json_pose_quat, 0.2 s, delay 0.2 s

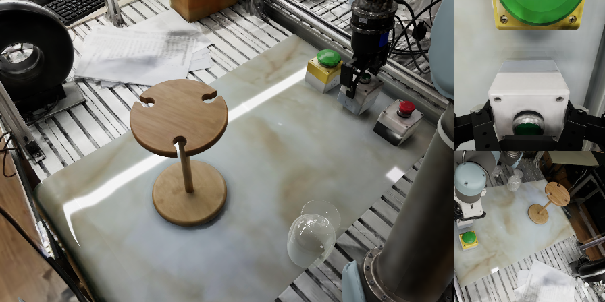R 430 -295 63, -19 1 -98, -2 -100 -1, 71. Camera 130 396 709, 45 -40 -80, -65 -76 1
{"arm": {"position": [0.430, -0.295, 0.063], "rotation": [0.004, -0.995, 0.012, 0.095], "gripper": 0.071}}

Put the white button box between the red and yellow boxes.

{"arm": {"position": [0.430, -0.302, 0.045], "rotation": [0.004, -0.996, 0.006, 0.094], "gripper": 0.087}}
